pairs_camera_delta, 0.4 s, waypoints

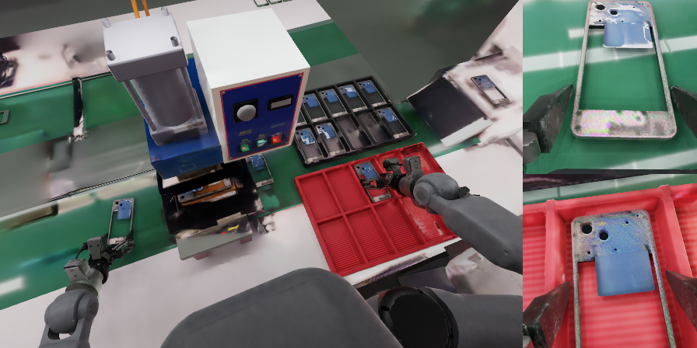R 418 14 973, -17 -10 98, 96 -25 14, 83. L -489 203 881, -12 -45 89, 99 -13 6, 83. Camera 880, 0 -47 -88

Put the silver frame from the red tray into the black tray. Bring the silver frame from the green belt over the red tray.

R: position x=-1 y=+0 z=+1 rotation rx=+0.0 ry=+0.1 rz=+0.0 grip=-20 | L: position x=-1 y=+0 z=-1 rotation rx=-0.2 ry=-0.1 rz=+0.1 grip=-19
